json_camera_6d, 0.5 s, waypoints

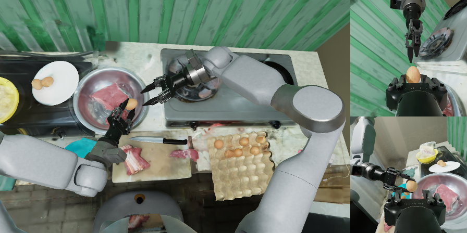R -114 -67 820, -89 40 22, -21 -79 58, 59. L -164 -46 834, 29 -75 59, 44 65 61, 41. Camera 1137, 16 -33 -93
{"right": {"position": [-0.114, -0.067, 0.820], "rotation": [-0.404, -0.469, -0.785, -0.207, -0.789, 0.578], "gripper": 0.059}, "left": {"position": [-0.164, -0.046, 0.834], "rotation": [0.848, -0.084, -0.523, 0.444, 0.652, 0.615], "gripper": 0.041}}

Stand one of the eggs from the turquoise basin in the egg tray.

{"right": {"position": [-0.161, -0.048, 0.831], "rotation": [-0.405, -0.468, -0.785, -0.209, -0.789, 0.578], "gripper": 0.058}, "left": {"position": [-0.164, -0.046, 0.833], "rotation": [0.847, -0.083, -0.524, 0.446, 0.648, 0.617], "gripper": 0.030}}
